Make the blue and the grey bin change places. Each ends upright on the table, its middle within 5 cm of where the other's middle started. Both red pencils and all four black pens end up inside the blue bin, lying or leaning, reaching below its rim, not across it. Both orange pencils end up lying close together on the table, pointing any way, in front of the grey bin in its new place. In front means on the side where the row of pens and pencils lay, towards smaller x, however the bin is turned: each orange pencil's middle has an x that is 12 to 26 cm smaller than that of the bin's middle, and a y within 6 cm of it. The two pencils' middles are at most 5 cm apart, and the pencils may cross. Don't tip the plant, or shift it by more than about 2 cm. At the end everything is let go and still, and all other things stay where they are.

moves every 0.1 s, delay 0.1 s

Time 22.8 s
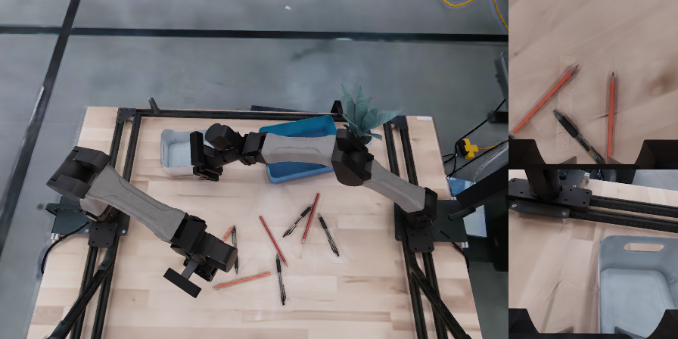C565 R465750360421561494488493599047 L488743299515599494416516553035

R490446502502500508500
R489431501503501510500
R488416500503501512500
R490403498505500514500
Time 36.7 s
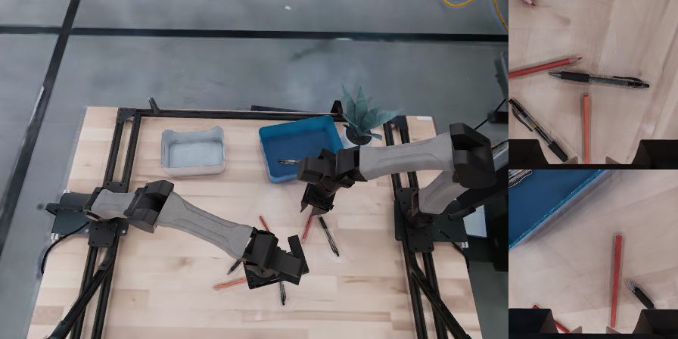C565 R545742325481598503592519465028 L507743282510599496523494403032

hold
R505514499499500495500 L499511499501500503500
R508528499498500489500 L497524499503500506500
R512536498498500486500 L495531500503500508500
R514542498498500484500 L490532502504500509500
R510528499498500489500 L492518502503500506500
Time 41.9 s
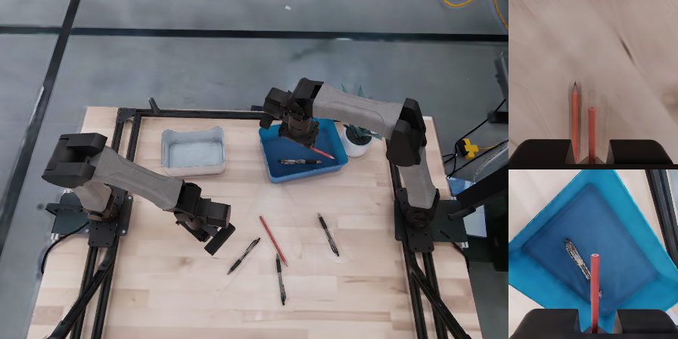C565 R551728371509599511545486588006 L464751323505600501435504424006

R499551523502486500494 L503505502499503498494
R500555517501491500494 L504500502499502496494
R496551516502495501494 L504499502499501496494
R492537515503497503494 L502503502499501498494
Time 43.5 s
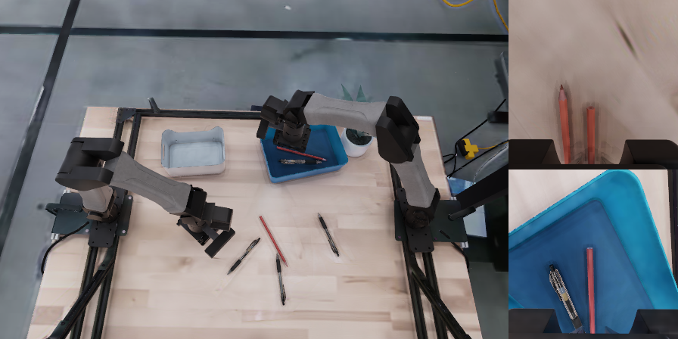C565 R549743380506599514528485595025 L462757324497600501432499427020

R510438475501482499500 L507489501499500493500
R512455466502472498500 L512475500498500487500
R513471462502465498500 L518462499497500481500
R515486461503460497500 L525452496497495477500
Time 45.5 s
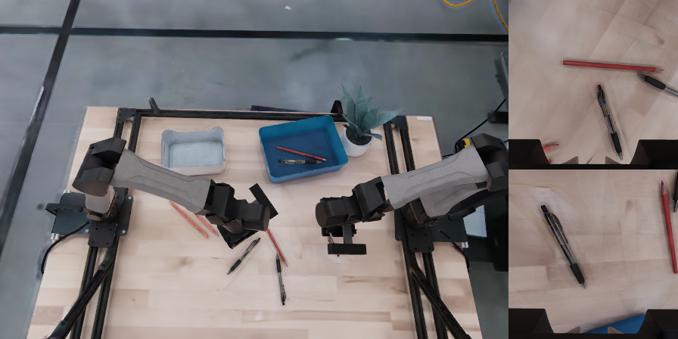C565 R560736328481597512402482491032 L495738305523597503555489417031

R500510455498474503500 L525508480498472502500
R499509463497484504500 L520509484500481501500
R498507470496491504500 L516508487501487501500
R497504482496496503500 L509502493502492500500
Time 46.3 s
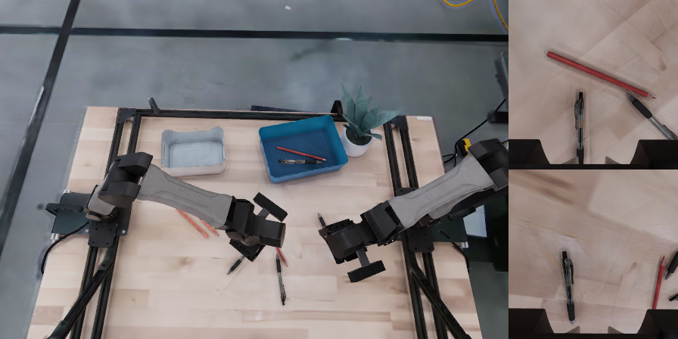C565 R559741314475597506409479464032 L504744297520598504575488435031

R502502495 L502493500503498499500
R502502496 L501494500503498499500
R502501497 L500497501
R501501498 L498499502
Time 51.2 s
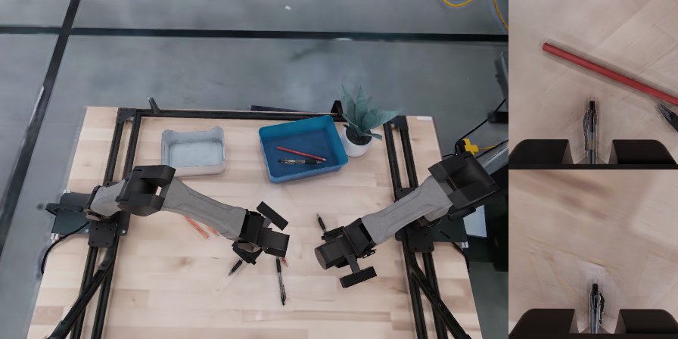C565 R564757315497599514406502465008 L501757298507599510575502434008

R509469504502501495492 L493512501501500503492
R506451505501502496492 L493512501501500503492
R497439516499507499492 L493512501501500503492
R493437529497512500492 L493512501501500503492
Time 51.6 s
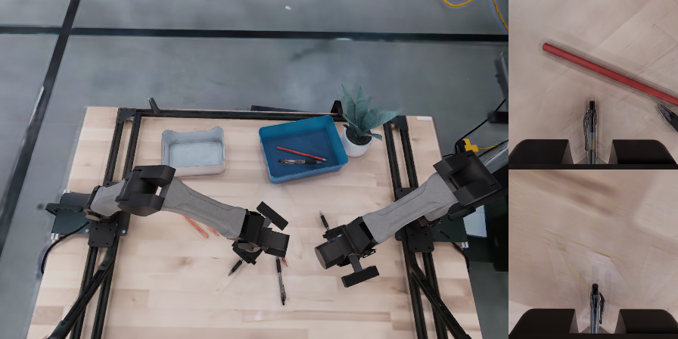C565 R565750315500599515406505466008 L501757298507599510575502434008

R491450553496519499492 L493512501501500503492
R490462568496523497492 L493512501501500503492
R487471577494525497492 L493512501501500503492
R482475578493525498492 L493512501501500503492
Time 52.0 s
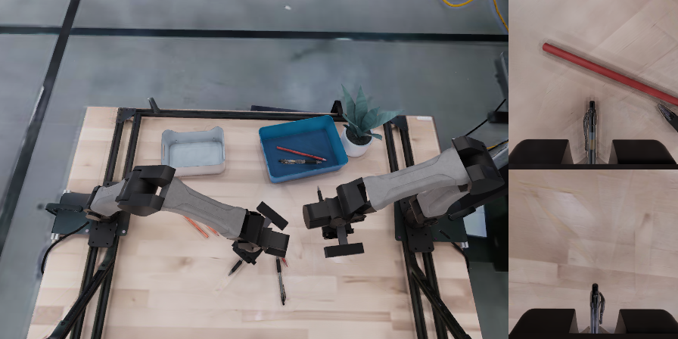C565 R558735332499600510400500491008 L501757298507599510575502434008

R478481577492526497492 L493512501501500503492
R478484575491525497492 L493512501501500503492
R480486569490524498492 L493512501501500503492
R483486564490523498492 L493512501501500503492
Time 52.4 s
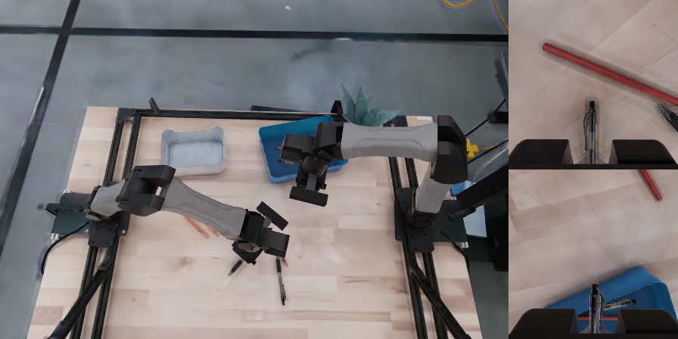C565 R548728360498600503403497526008 L501757298507599510575502434008

R489498550490520497492 L493512501501500503492
R494509539491517496492 L493512501501500503492
R503531519492512495492 L493512501501500503492
R505546507493508494492 L493512501501500503492
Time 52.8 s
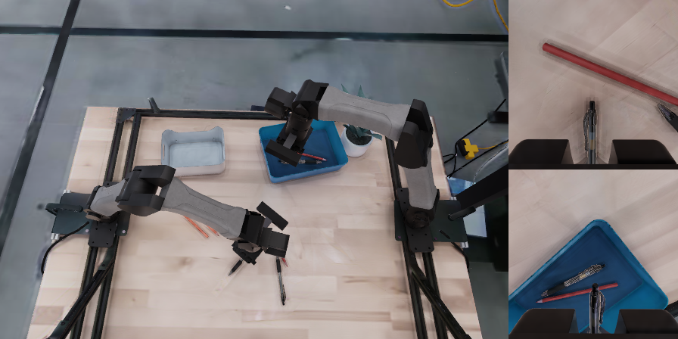C565 R540728380495600498412496547008 L501757298507599510575502434008

R504552498495504496492 L493511501501500503492
R501555498497502499492 L493511501501500503492
R499545500 L493507501501500503492
R495532502 L493503501501500503492
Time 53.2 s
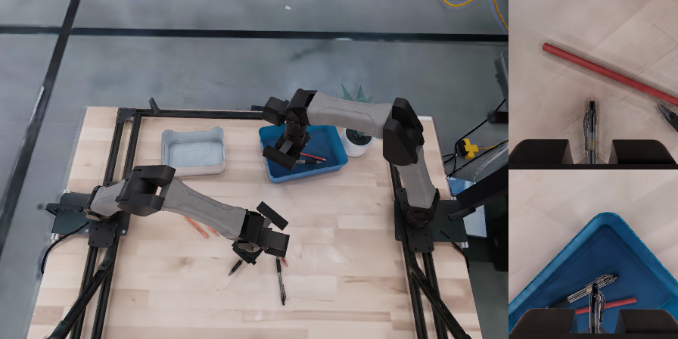C565 R543743380501600492414505551008 L501757298507599510575502434008

R492517504502501503514 L493495501501500503492
R494509504501501503500 L492487500501500503492
R498504502501501501516 L490468502
R501501501 L490451504500499500492
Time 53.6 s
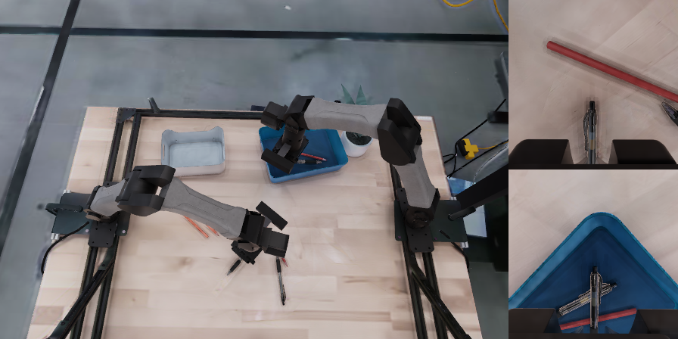C565 R542747380498600493415502552024 L500756298504599511575504434008

R502487501 L484440514500497497492
R502474501 L478432524500495493492
R503454500 L468434538500493490492
R506439498500499500500 L459446553500490489492
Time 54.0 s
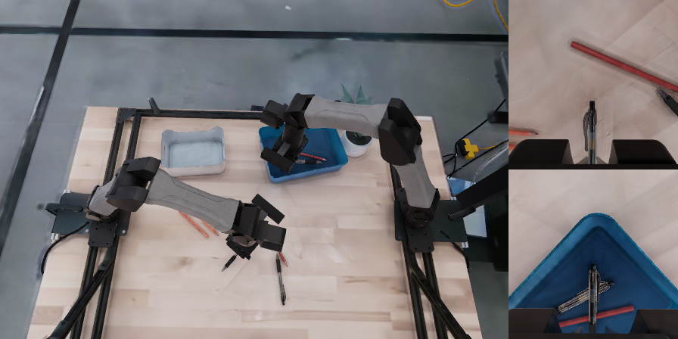C565 R541744381498600493415501552024 L496744300506599511576502435008

R513437484500496499500 L452460564501488490492
R520439470500494499500 L454467567502489488492
R527451447500489499500 L472470565502490485492
R529462431500486500500 L487471564502491482492
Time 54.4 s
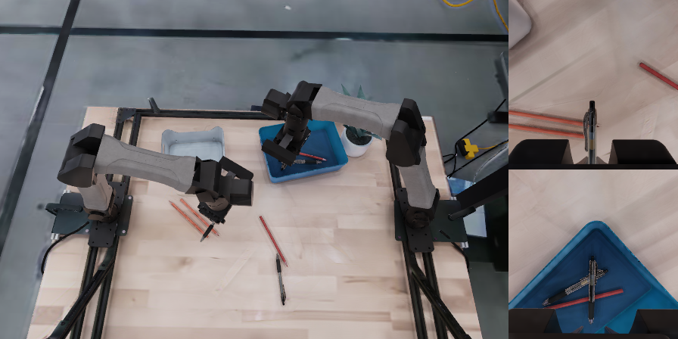C565 R540730378496600494413499550024 L479732320510599512585498447008

R533478418500484499507 L517478563503492482492
R532488415500484500507 L536485560502493484492
R523495417501484503508 L559490557502494485492
R513497420502485506500 L577491556502495484492
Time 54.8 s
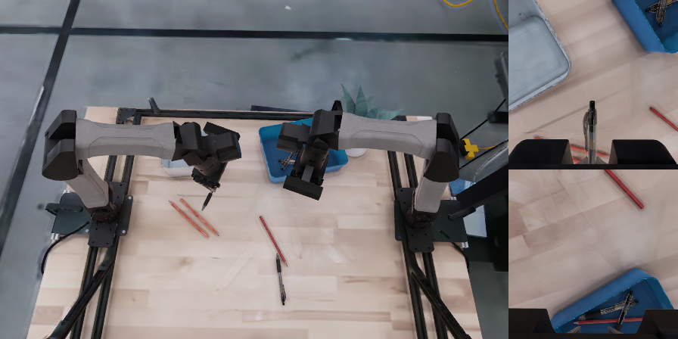C565 R548723354499600493406502534031 L479727339518597515590490457008

R493501424502486508500 L585492556502495484492
R480506428502487509500 L582491555501495484492
R466513432502488509500 L576490552501494486492
R458520433502489507500 L570491550501494487492
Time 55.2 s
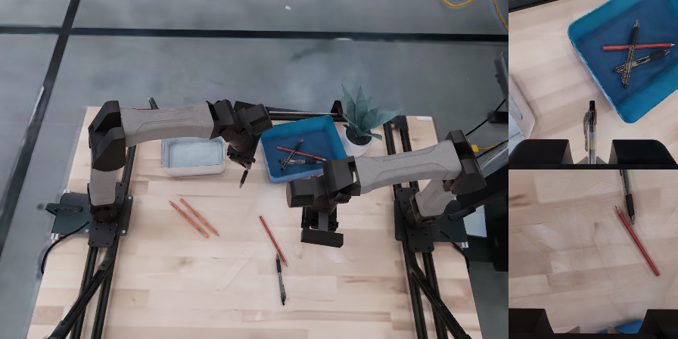C565 R550724326498600492401499513033 L503728357527595518591481464008

R450524433503489506500 L559498542501495489492
R445521433502489509500 L546506534499495493492
R450518436502490510500 L531523524498496496492
R456518440502492509500 L524535519498497498492
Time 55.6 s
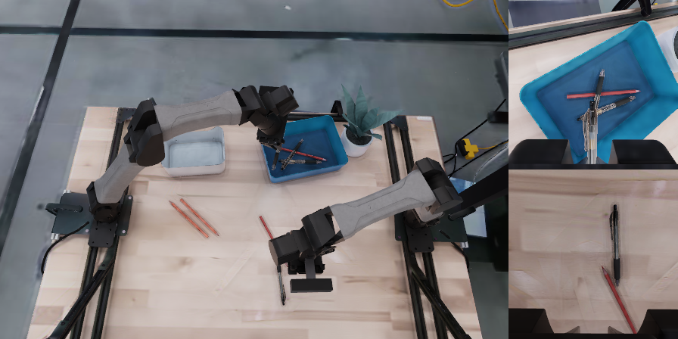C565 R537734298497600492400497494033 L528729373538590523590470468008

R467518453502495507500 L517545513498497499493
R476517464503497505500 L520546513499498497492
R485511481503500504500 L521535513500498494492
R488505491503501504500 L519526512500498493492
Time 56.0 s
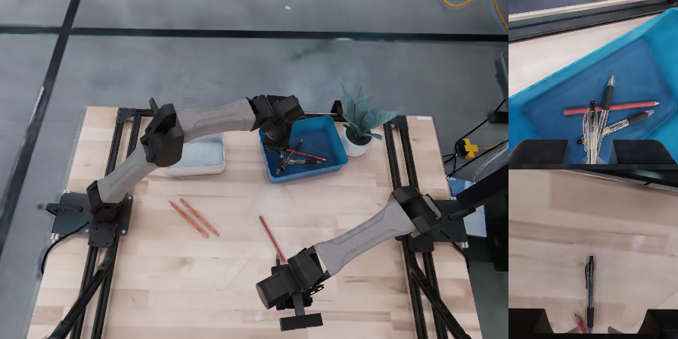C565 R528741281494599491401493486033 L531745376534592521591473469008

R491500499502501504500 L514514510500498494492
R491498501502501504500 L510508508500498495493
R491498501502501504500 L506504506500498496516
R491498501502501504500 L504501505500498497516
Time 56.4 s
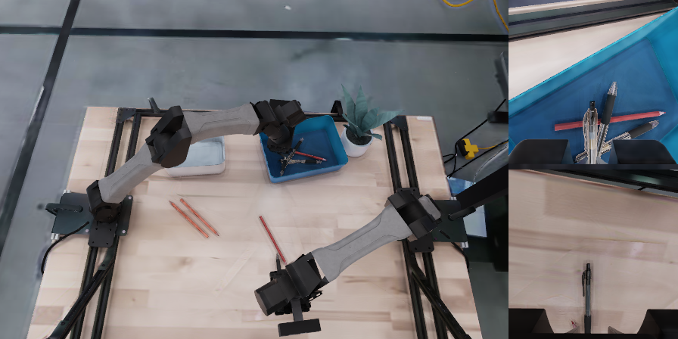C565 R527742280494599492401493487033 L534751377536591522591471469008

R491498501502500504500 L501493504499498497516
R491498501502500504500 L498485502499498498500
R493498501502500503500 L494467499499498498500
R495500501 L489448496499497498500
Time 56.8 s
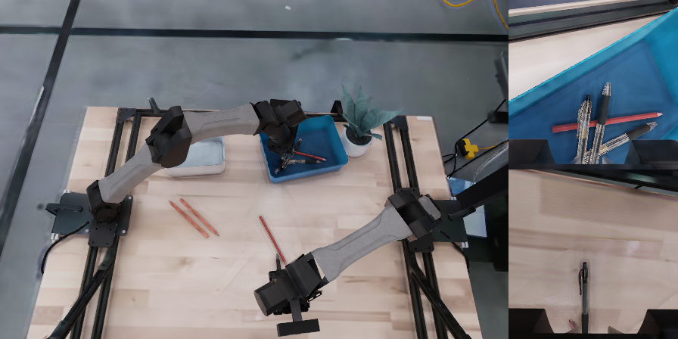C565 R526742280492599493401491487033 L535750377537590522590470469025

R498501501 L486428488497495498500
L486408481496493496500
L489405465492487496500
L487415450488482498500
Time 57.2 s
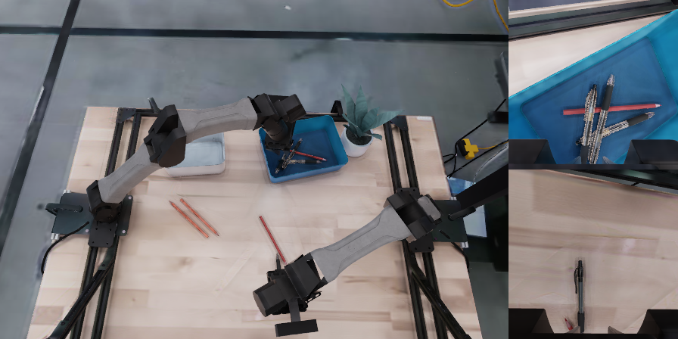C565 R525741280491599494401490487033 L531740375533592520593473474025

L485442429481477503506
L481466417476473507506
L479489416473470511506
L480500420472467512500
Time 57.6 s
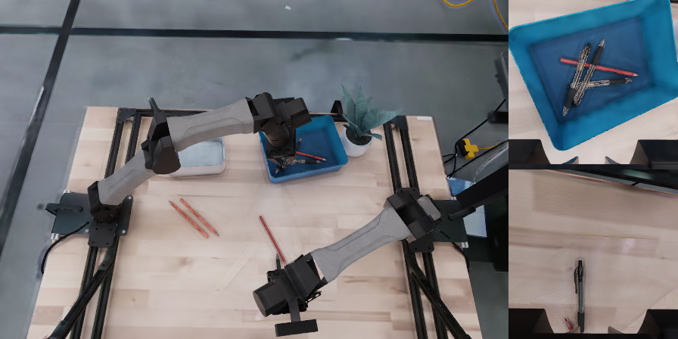C565 R525741280490599494401490487033 L530727355528595512596472495030

L482511424473467512500
L486518425475467510500
L492518430480471506500
L502513435484475500500
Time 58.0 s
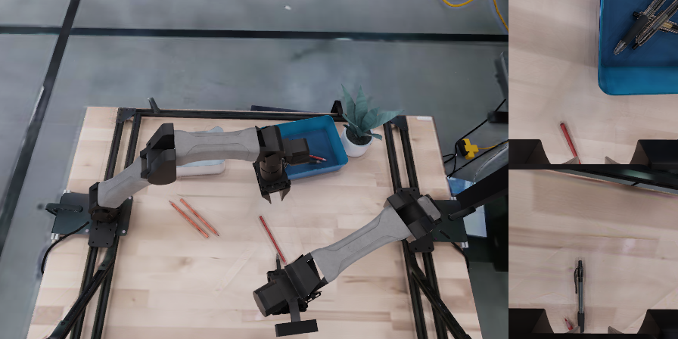C565 R525741280490599494401490487033 L522739330506600494597496525030

L512500452489481494500
L517491466493486490500
L519480483496490488500
L516475494498492489500
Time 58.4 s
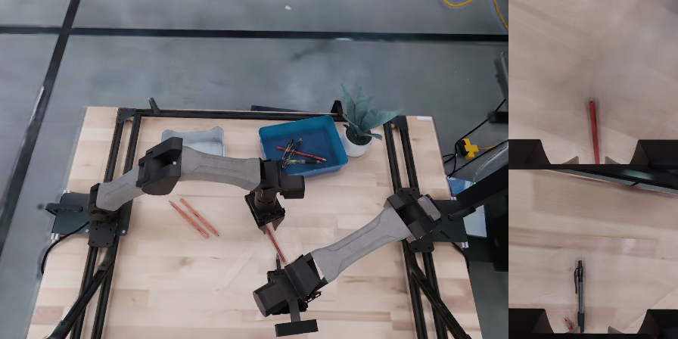C565 R525741280490599494401490487033 L519749313500599485592505539030

L513473499498494490500
L510474500499495491500
L508475499499496492500
L506476499499497493500
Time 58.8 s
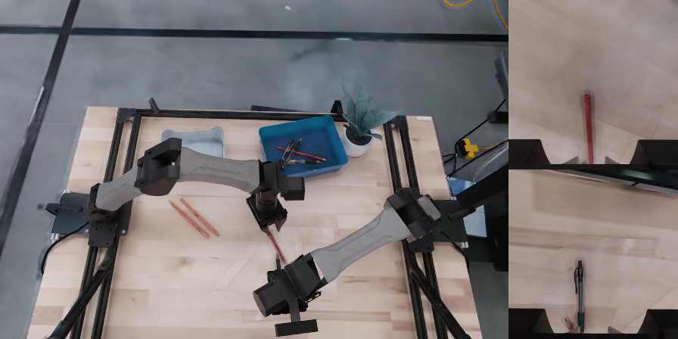C565 R525741280490599494401490487033 L521748312505599485591502542030

L506478499499498494500
L505484499499499495500
L502494499
L499502500
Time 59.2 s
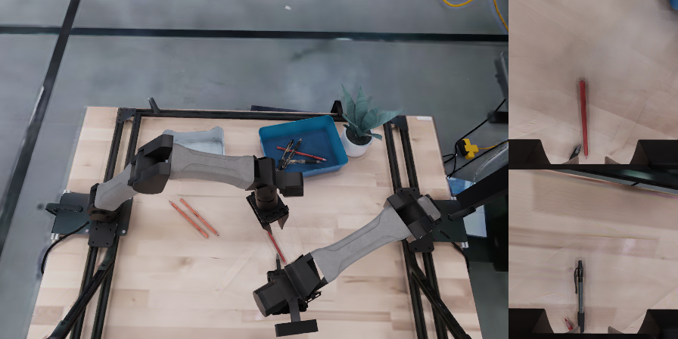C565 R525741280490599494401490487033 L524742312512598484590497544030

L498505500
L498504500
L499503500
L499503500
L499503500
L499503500
L499503500
L499503500
L499503500
L499503500
L499503500
L499503500
L499502500
L499502501
L499502500
R503514501502500497500 L498515501500500504500
R506527503503501494500 L497527502500500507500
R507535504504501492500 L495534502500500509500
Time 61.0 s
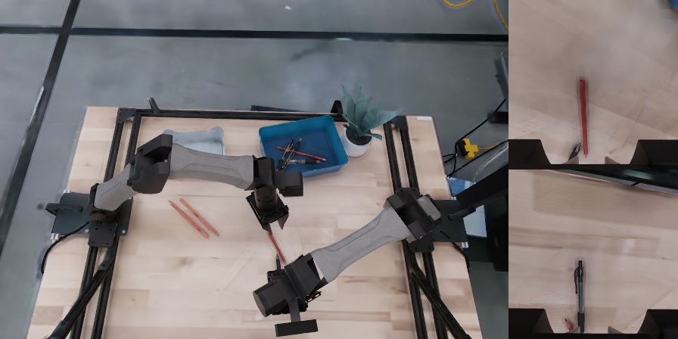C565 R525742280491599494401490487033 L523742312512598484590497544030

R508538504505500491500 L494535501500500509500
R506526503503500494500 L497520502500500505500
R503512502502500497500 L500506502
R501502501 L502501502
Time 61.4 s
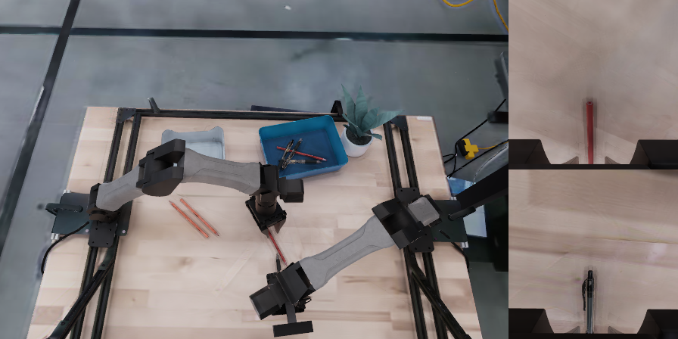C565 R527752282499600499401499487033 L521752312503599484590505544030

L502500502
L502501502
L502500502
R502505501 L501504502500500502500
R503509501501500498500 L499508502
R504513502501500497500 L497512501500500504500
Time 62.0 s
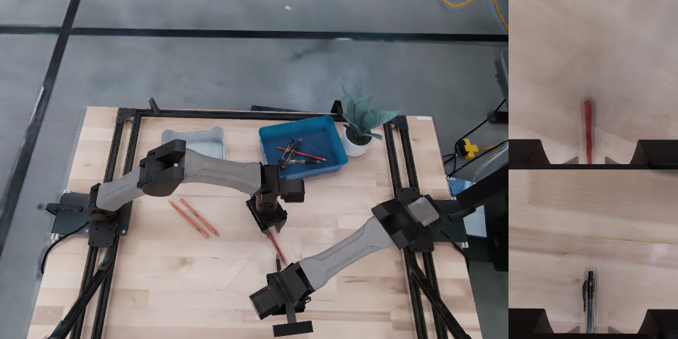C565 R527753282500600499401500487033 L522752312503599484590505544030

R505517503502500496500 L495513501500500504500
R506519503502500496500 L494514501500500504500
R506517503502500496500 L495513501500500504500
R505514503502500497467 L495512501500500504500
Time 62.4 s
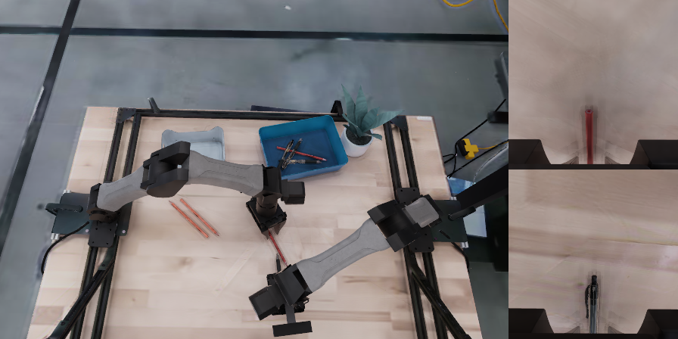C565 R528756282502600500401502487033 L521756312500599484589507544030

R504512502502500497467 L494514501500500504500
R504510502501500498480 L495512501500500504500
R504509502501501498492 L494513501500500504500
R504509502501500498492 L494514501500500504469
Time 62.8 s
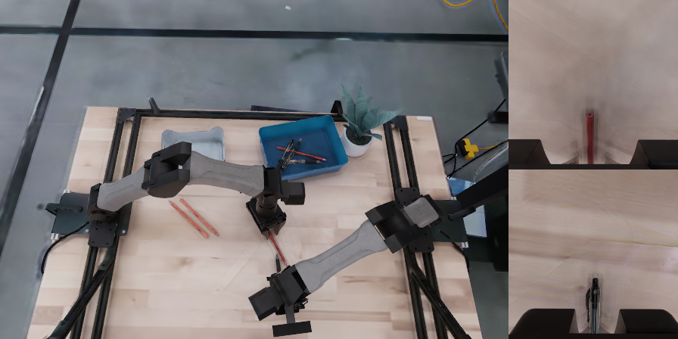C565 R529757282503600501401503487008 L521757312499599483589508544030

R504509502501500498492 L494514501500500504469
R504509502 L493514501500500504482
R504509502 L492513500500500504495
R504509502 L491513500500500505495
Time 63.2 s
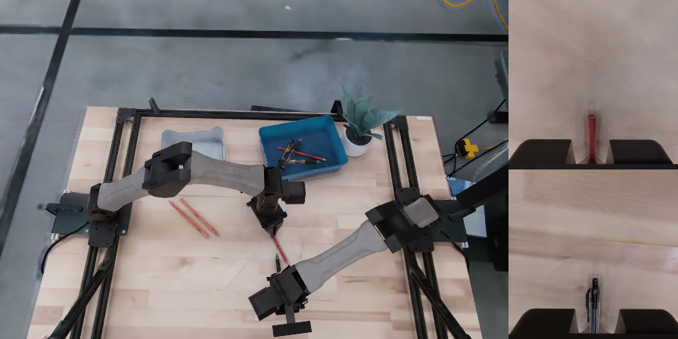C565 R529757282503600501401503487008 L521757312500599483589508545006

R504509502 L491513500500500505495
R504508502 L491513500500500505495
R504508502 L492513500501500504495
R504508502 L492513500501501504495
R504508502 L492513500501500504495
R504508502 L492506500501501504495
R504508502 L492499501501501504495
R504508502 L492483503501500504495
R504509502 L494466505502500504495
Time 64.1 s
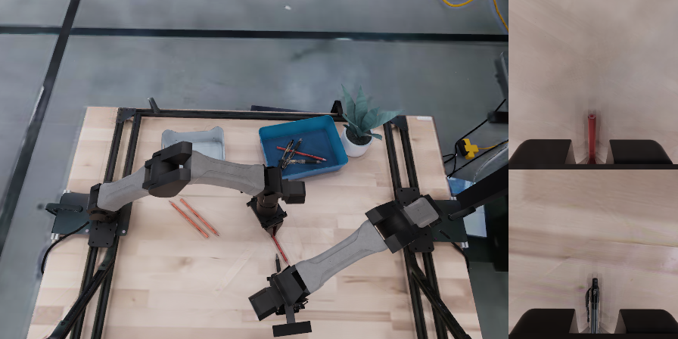C565 R529757282503600501401503487008 L521757312499598483589509545006

R504509502 L498449517505499501495
R504508502 L505438529509497497495
R504508502 L507442549516494494495
R504509502 L507447566521492493495
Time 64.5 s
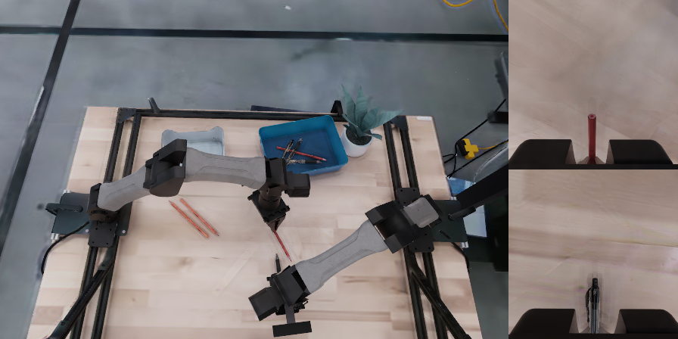C565 R529757282503600501401503487008 L522748314497599484588510546006

R504509502 L508451579527490491495
R504508502 L511451587531489489495
R504508502 L514450589533488487495
R504508502 L516448589534488486495
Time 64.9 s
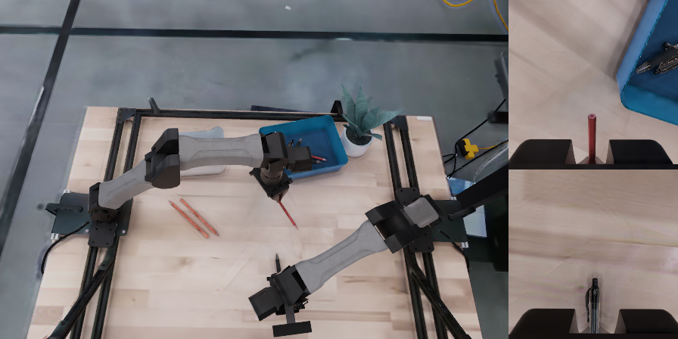C565 R529757282503600501401503487008 L525738337503600506583494555006

R504508502 L517449587533487485495
R504508502 L518453584532487485495
R504508502 L518469575528488486495
R504508502 L519482566524489486495
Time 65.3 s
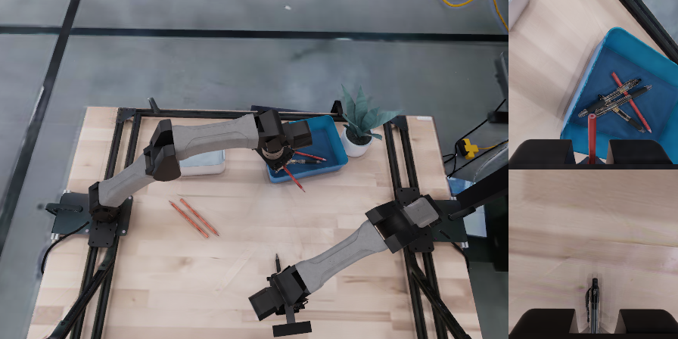C565 R529757282503600501401503487008 L529731361509594534575472559006

R504508502 L519504552517492489495
R504509502 L516523541512494492495
R504505502 L515529533509496492495
R504502502 L514535528507498494495
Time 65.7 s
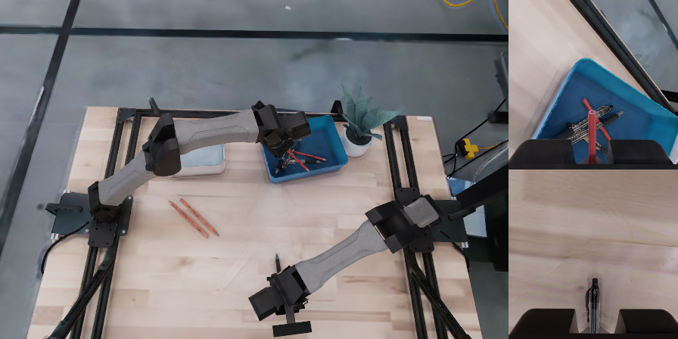C565 R529757282503600501401503487008 L532735375512588546568459560006

R504499502 L511530523506499496495
R504496502 L509521518506500497495
R503479502 L506510513505500498495
R503463503 L503502510505500498495
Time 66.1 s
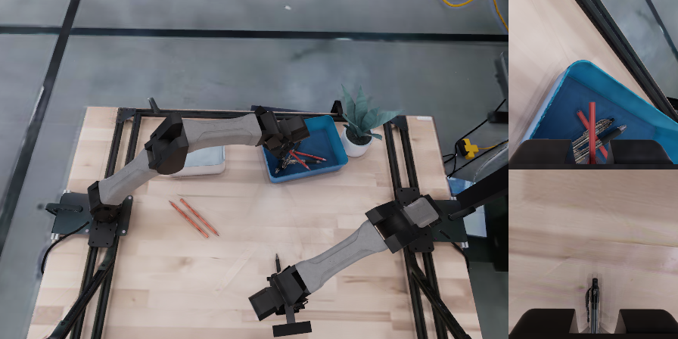C565 R529757282503600501401503487008 L535745379514587548566456561006

R504447511501503498492 L502498508505500499519
R503436518500506500492 L501497508504500499519
R507439537499511501492 L500490506504500500517
R511440553499515503492 L499484503504500499500
